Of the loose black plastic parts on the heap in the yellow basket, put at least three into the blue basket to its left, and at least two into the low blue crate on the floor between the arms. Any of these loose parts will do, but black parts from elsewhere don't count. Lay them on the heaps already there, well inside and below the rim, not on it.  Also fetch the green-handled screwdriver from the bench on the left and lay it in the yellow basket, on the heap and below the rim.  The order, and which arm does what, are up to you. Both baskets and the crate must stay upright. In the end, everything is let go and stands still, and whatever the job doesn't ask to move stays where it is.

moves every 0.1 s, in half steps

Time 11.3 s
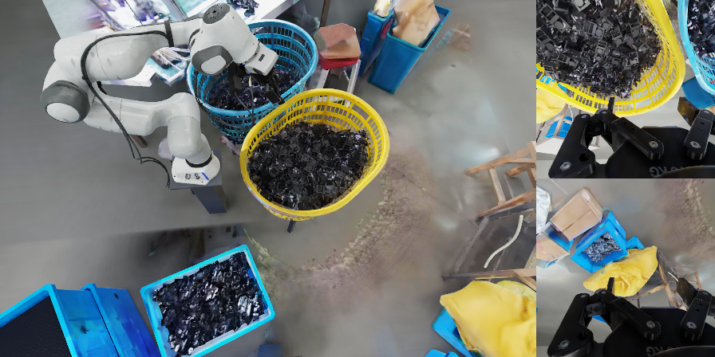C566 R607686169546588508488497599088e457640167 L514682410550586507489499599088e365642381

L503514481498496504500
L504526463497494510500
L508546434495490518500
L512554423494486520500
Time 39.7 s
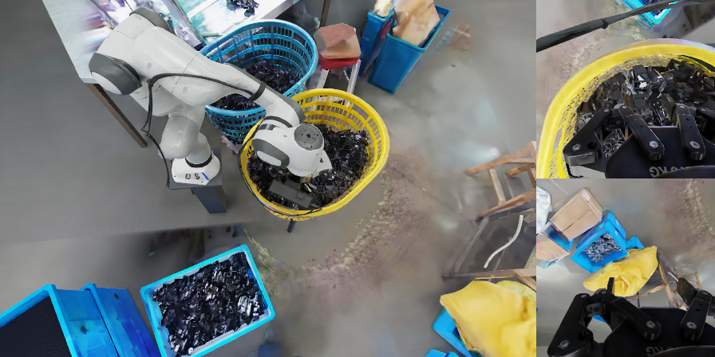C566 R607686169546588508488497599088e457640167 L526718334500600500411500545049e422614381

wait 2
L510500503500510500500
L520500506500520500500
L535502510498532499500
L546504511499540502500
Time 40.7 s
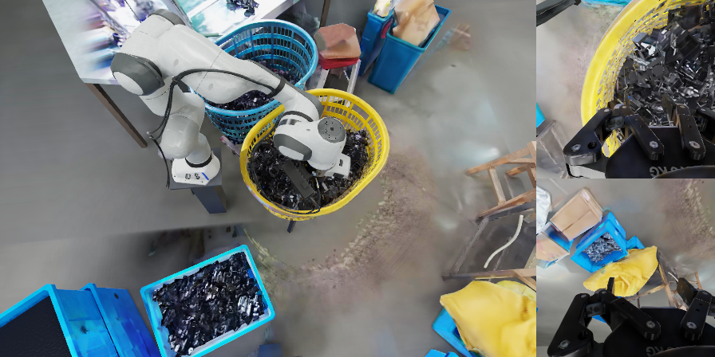C566 R607686169546588508488497599088e457640167 L542718339501600500451500587049e434614381

L552502512499556502500
L544504510499554502500
L540512510500552500500
L538516509500550500500
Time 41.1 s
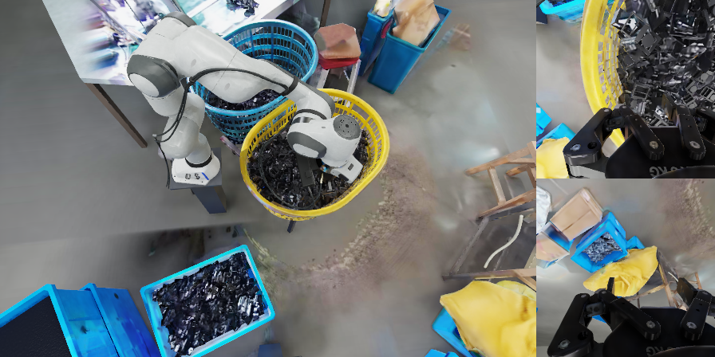C566 R607686169546588508488497599088e457640167 L550720341501600500489500599049e442615380

L530528507499542502500
L522532505499534502500
L511526501500526500500
L504518500501518498500
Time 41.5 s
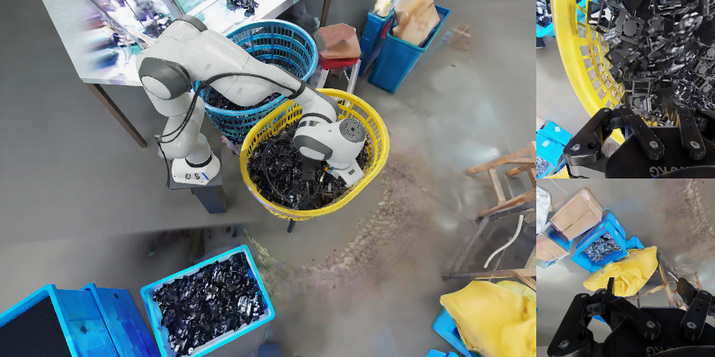C566 R607686169546588508488497599088e457640167 L553725342500600500512500599049e447616380

L501510498500508500500
L501506498
hold
hold
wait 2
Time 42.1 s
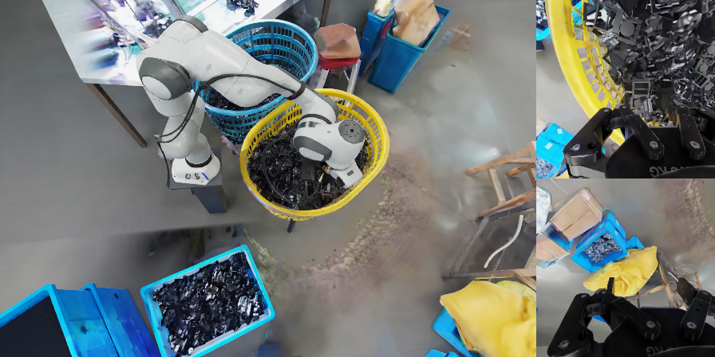C566 R607686169546588508488497599088e457640167 L553726342500600500514500599049e448616380

hold
hold
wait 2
L498512499
L498524499
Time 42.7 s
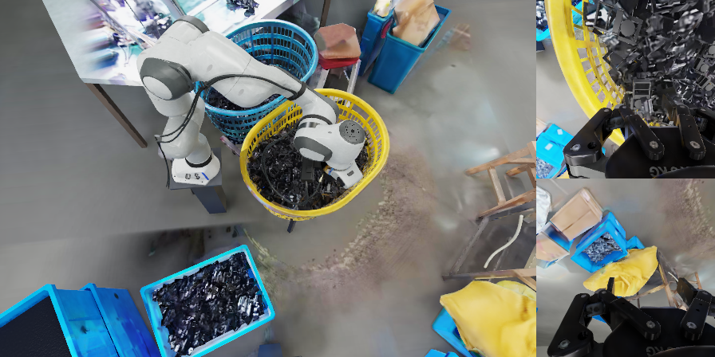C566 R607686169546588508488497599088e457640167 L553727342499600500514500599049e448617380

L497540501
L497548501
L496544503
L497538501
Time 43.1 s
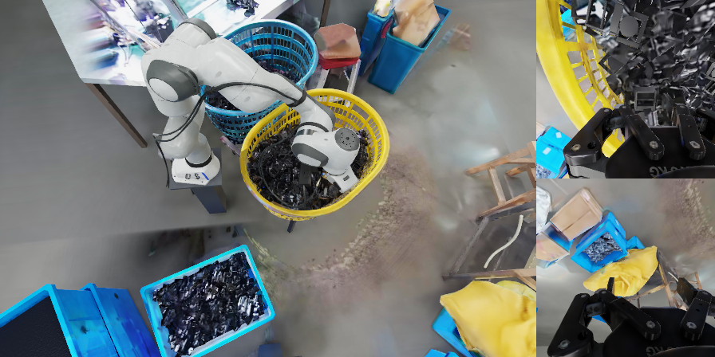C566 R607686169546588508488497599088e457640167 L553736342499600500514500599049e451618379

L497524501
L499516502
L499508502501500498460
L502504501501500498460
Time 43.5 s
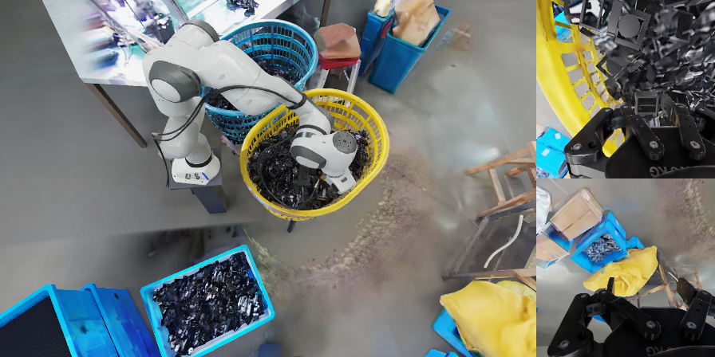C566 R607686169546588508488497599088e457640167 L552739342499600500514500599042e453618379

L500504500501500498460
L500502500501500498463
L500502500501500498470
L500502500501500498470
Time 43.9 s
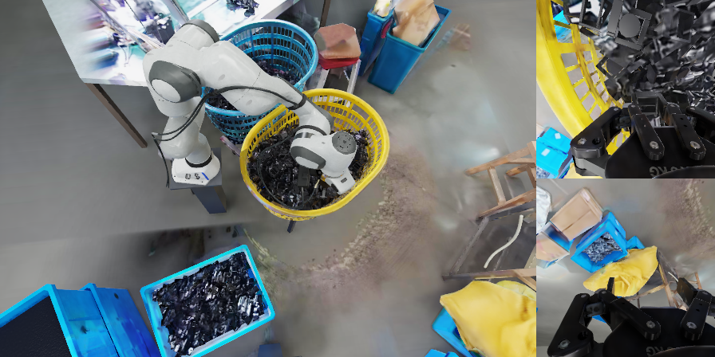C566 R607686169546588508488497599088e457640167 L552739342500600500514500599030e452618379

L500502500500500500470
hold
L499478502
L499454502
L496420507
L493408512
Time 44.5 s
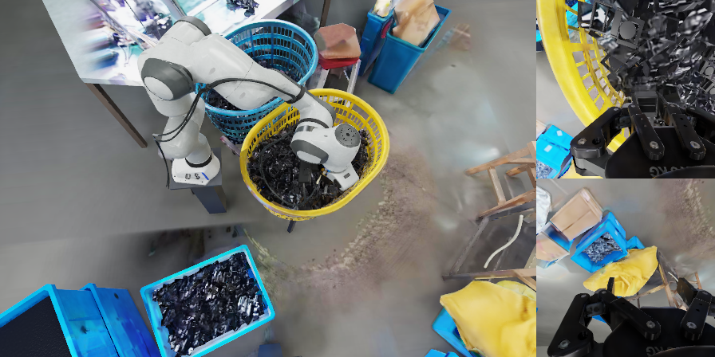C566 R607686169546588508488497599088e457640167 L552728343500600500514500599030e447616380

L484400542
L476396569
L464422601498492499490
L458452611500486500490
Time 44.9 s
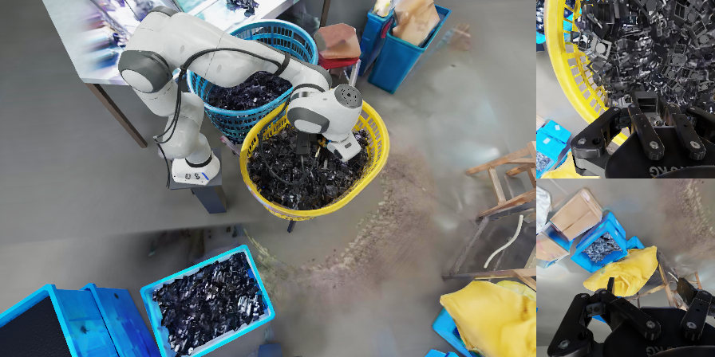C566 R607686169546588508488497599088e457640167 L547709359500600500510500599030e433614384

L456492619500488500490
L459498619501490498490
L456500624501490498490
L456500624501490498490
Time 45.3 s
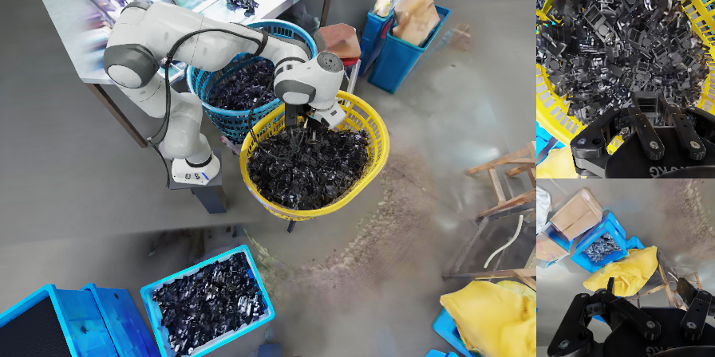C566 R607686169546588508488497599088e457640167 L539708384500600500502500600030e422614387

L458500625501490498490
L455502626500492500490
L453500625500492500490
L456500624502490501490
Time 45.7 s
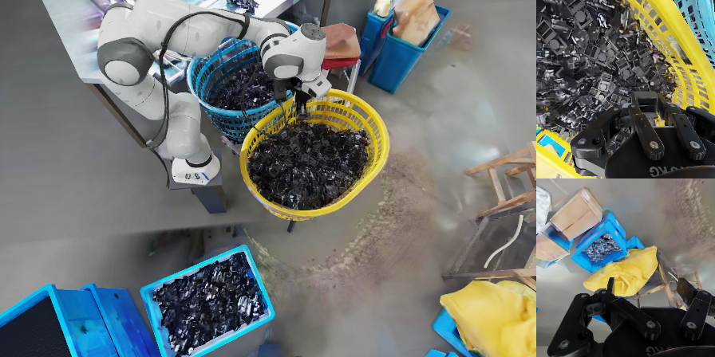C566 R607686169546588508488497599088e457640167 L530708411500600499494501600030e415614389

L458500620503490499490
L458500620503492499490
L457500622501492498490
L459500623501490498490
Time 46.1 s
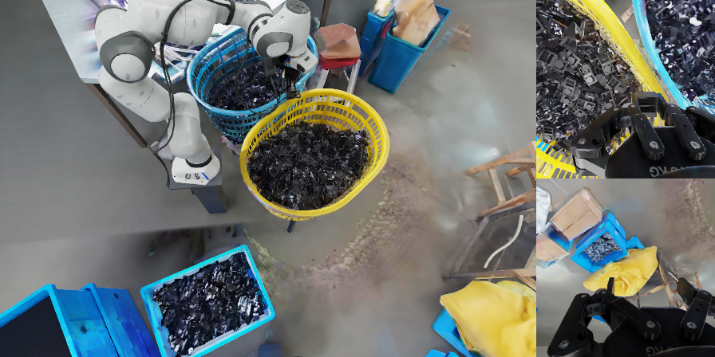C566 R607686169546588508488497599088e457640167 L521708436500600500487501599030e413615390

L461500622500490500490
L463502623502492501490
L462500625502492501490
L460500626502490501490
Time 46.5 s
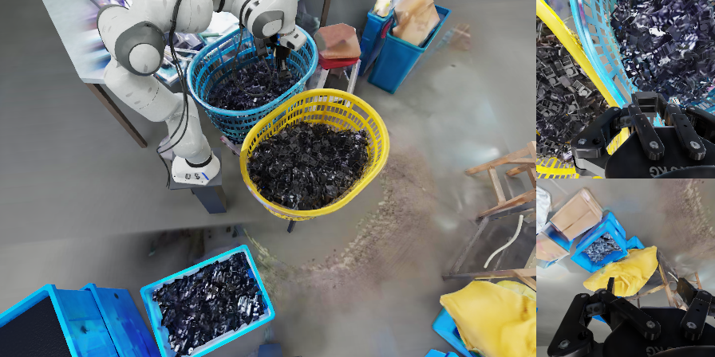C566 R607686169546588508488497599088e457640167 L512708462500600500480500598030e418614393

L459506628500488500490
L460514624500488500490
L467534616500486500490
L467548612500486500490
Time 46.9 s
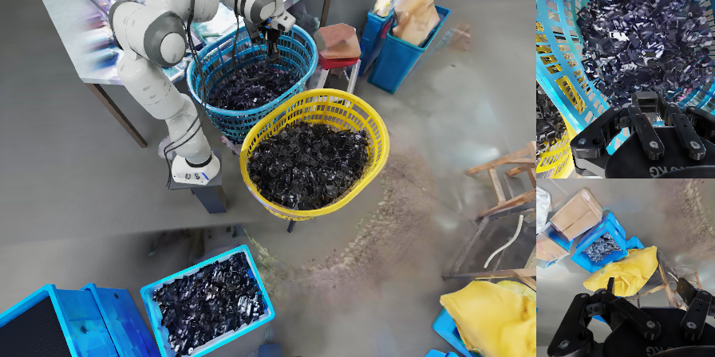C566 R607686169546588508488497599088e457640167 L504713487500600500470500595030e429615399

L472574598500488500490
L476588587501490498490
L483608566501490498490
L487620554501490498490
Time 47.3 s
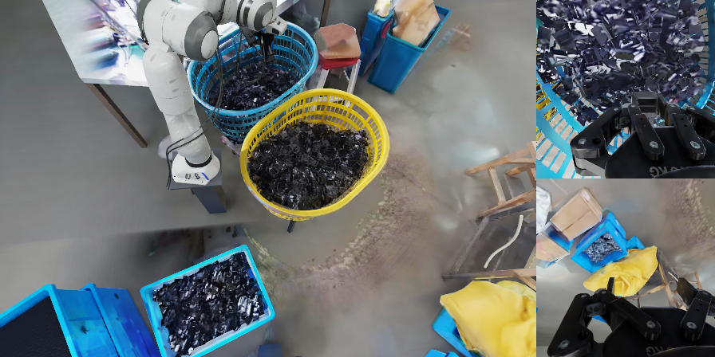C566 R607686169546588508488497599088e457640167 L498733504500600500462500593030e445619408

L493618535500492500490
L498606521500492500490
L501582510501494498490
L499570511501496498490
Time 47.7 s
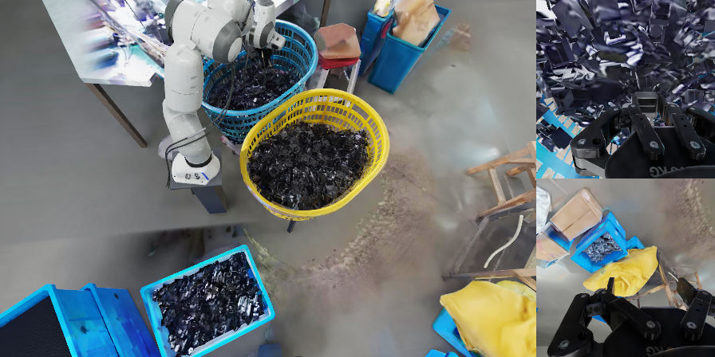C566 R607686169546588508488497599088e457640167 L497753508499600500458500591030e458625415

L499550506
L500534504501496498490
L503512504
L499504502
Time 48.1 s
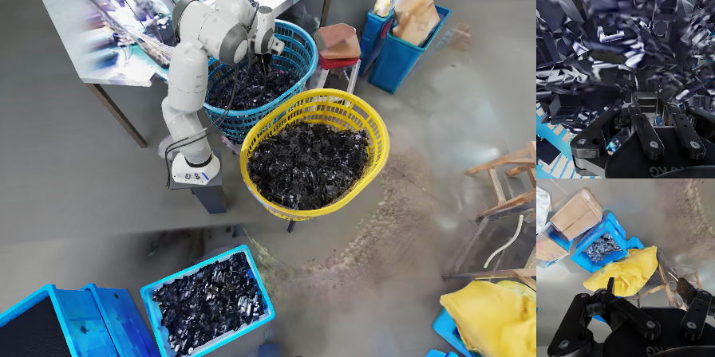C566 R607686169546588508488497599088e457640167 L497759509500600500456500590030e461628417

hold
hold
hold
L498506499
L498512499
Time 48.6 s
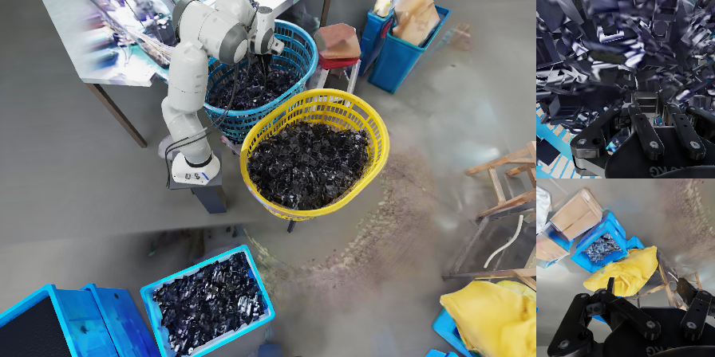C566 R607686169546588508488497599088e457640167 L497760509500600500456500590030e461628418

L500514500
L502514501
L502512501
L500512500
